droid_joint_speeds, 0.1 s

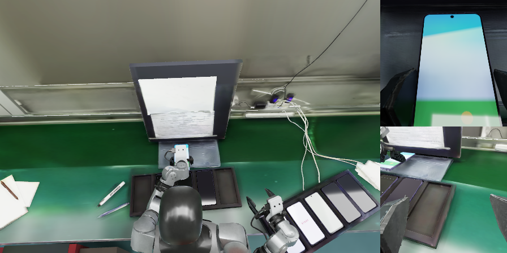R joints 16 -15 -70 -39 24 47 80, 168 -276 171, 88 39 -26, 39 -92 -7, 80. L joints -51 4 -15 9 -58 60 65, 389 31 60, 72 3 -70, 3 -100 -2, 75. Camera -113 -19 1086, 56 1 -83, -1 -100 -2

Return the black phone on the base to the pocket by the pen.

[0.00, 0.00, 0.00, 0.00, 0.00, 0.00, 0.00, 0.00, 0.21, 0.10, 0.10, -0.40, -0.19, 0.21, 0.15, 0.57]
